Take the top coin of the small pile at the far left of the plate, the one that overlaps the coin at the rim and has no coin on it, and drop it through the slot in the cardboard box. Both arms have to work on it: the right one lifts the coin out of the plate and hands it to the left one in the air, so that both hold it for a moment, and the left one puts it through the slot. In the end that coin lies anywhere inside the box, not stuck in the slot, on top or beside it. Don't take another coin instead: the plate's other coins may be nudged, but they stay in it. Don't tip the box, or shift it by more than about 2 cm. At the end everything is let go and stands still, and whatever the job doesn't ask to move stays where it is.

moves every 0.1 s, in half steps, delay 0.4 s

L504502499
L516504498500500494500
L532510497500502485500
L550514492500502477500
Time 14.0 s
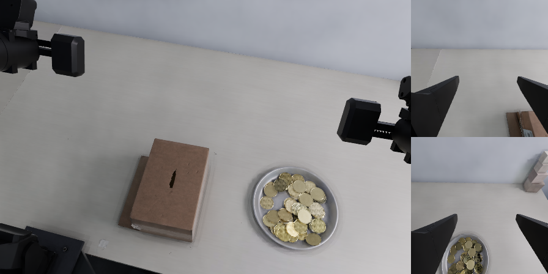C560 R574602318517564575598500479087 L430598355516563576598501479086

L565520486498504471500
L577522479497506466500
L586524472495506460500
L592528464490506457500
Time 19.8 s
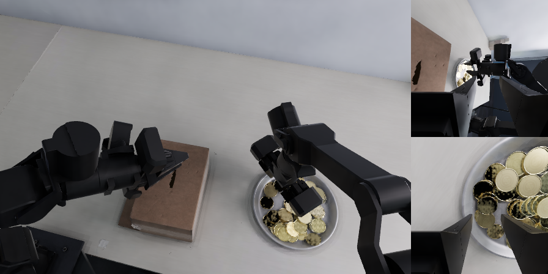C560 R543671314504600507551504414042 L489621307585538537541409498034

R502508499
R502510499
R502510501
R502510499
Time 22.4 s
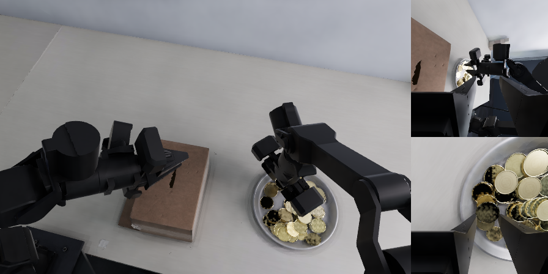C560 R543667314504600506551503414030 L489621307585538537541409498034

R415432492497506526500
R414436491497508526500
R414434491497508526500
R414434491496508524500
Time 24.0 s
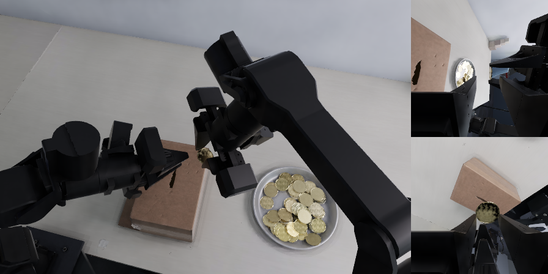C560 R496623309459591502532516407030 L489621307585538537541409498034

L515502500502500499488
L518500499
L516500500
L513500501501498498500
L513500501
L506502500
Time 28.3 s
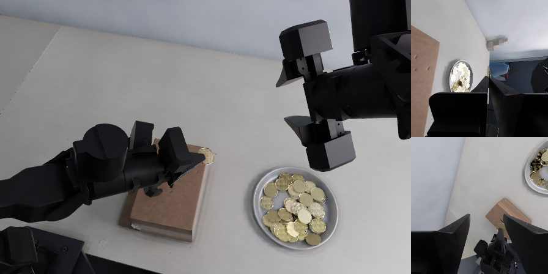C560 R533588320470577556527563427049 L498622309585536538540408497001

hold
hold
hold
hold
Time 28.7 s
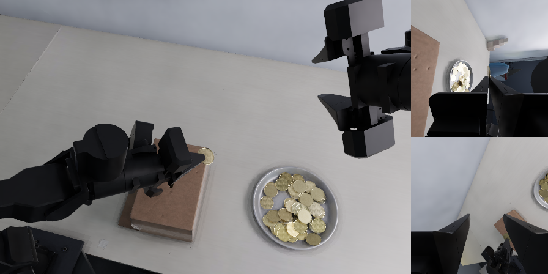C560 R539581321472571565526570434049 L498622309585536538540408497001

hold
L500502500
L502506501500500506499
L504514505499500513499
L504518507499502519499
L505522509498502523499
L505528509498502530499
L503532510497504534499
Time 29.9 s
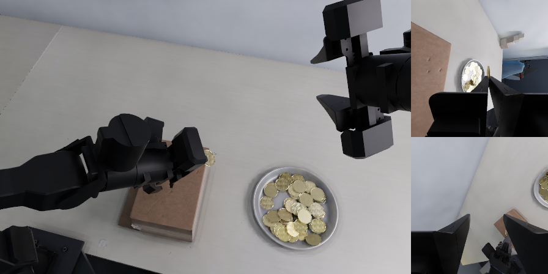C560 R539582321472571564526570434049 L499629311575556535560420498001

L482532501493510543499
L477528500491512542499
L472524497491512542499
L469518494488514541499
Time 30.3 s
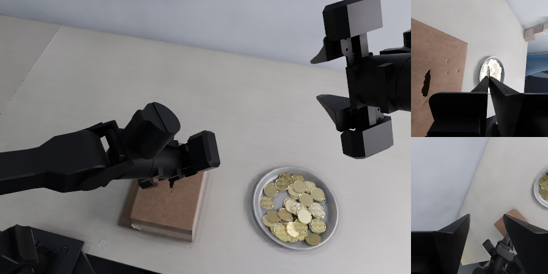C560 R539582321472571564526570434049 L497636311558576529580440497001

L467514493488514541499
L469510492488512539499
L468506490489512534499
L468504490490512530499
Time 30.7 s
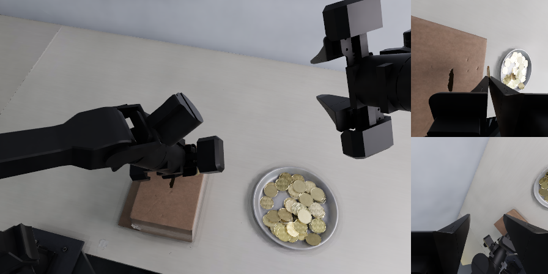C560 R539582321472571564526570434049 L491641311533593517594468491001

L471500492489512528499
L475498492490510524499
L479496493493508519499
L484496496495504514499
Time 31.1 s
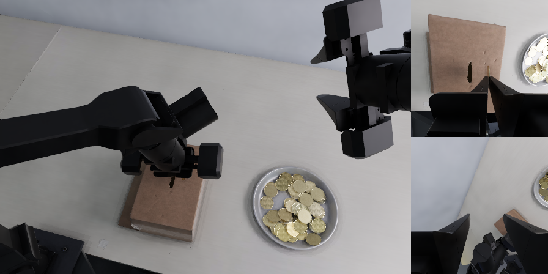C560 R539582321472571564526570434049 L486642309514599508598487485001

L491498498496502507499
hold
hold
hold
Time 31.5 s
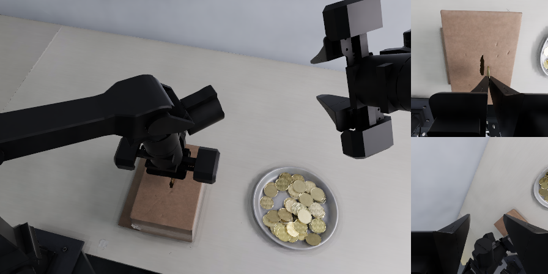C560 R539582321472571564526570434049 L481641308501600502598500481001

hold
hold
hold
L501506504
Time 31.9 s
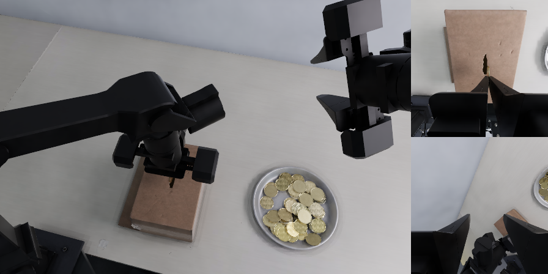C560 R539582321472571564526570434049 L481641308499600501598501480001

L500512508501498502499
L500512508
L499508504
L499508502
L501510502
L500512500
L500510500
L498510501
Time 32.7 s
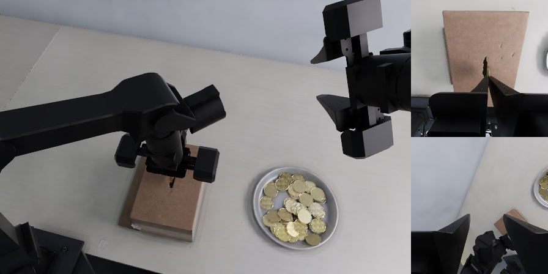C560 R539582321472571564526570434049 L481643309499600501598501481001

L501508502
L500506500
L500508500
L500510500
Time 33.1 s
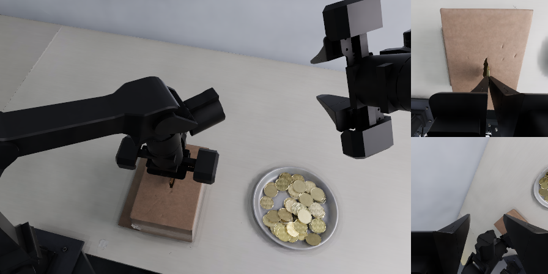C560 R539582321472571564526570434049 L481645309499600501598501481001

L501508502
L498510501
L500510500
L500510500
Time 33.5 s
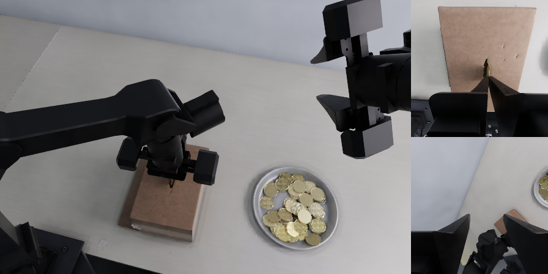C560 R539582321472571564526570434049 L481647309499600501598501481001

L500506500
hold
hold
hold
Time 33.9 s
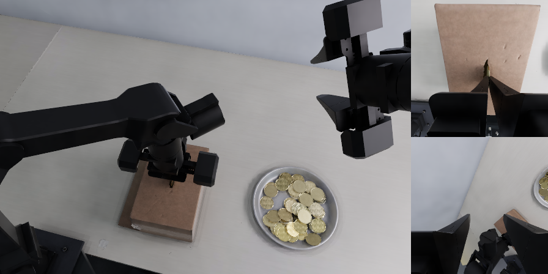C560 R539582321472571564526570434049 L481648309499600501598501481001

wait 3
L500500500500500500519
L500500500500500500519
L488470508506500492517
L475440515511500487500
L469424521514500482500
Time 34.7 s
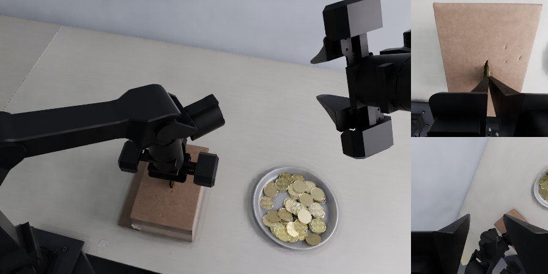C560 R539582321472571564526570434049 L481649309499600501598501481004

L470424519512500482500
L482454511507500490500
L495484504
hold
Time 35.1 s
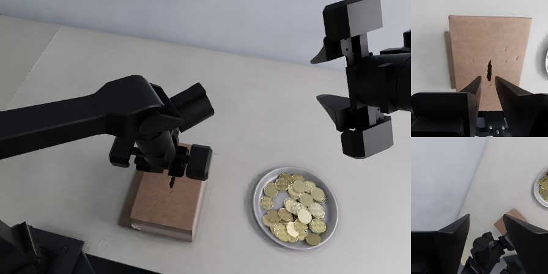C560 R539582321472571564526570434049 L477639311507600507598495481020

hold
hold
hold
hold
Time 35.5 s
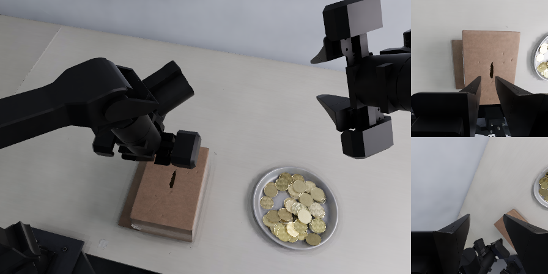C560 R539582321472571564526570434049 L475634313511599510598491480020

hold
hold
hold
hold
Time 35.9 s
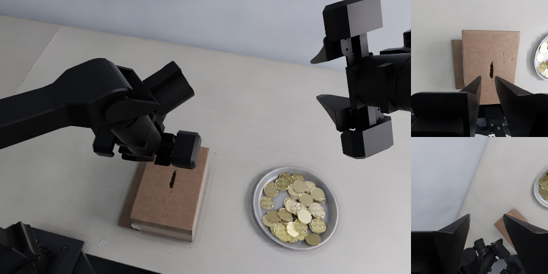C560 R539582321472571564526570434049 L475634313511599510598491480020

hold
hold
hold
hold
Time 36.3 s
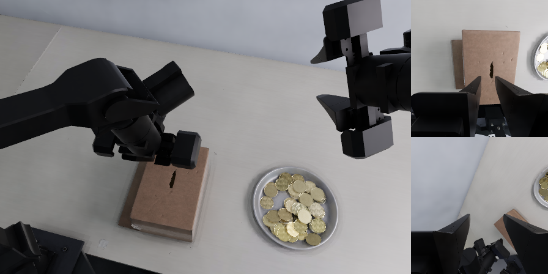C560 R539582321472571564526570434049 L475634313511599510598491480020

hold
hold
hold
hold
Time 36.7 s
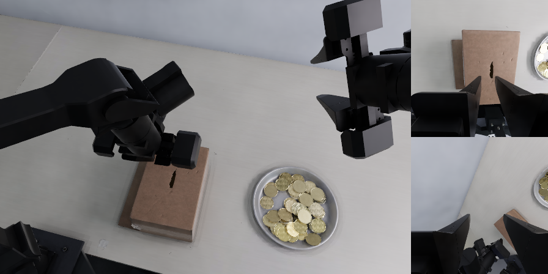C560 R539582321472571564526570434049 L475634313511599510598491480020

done
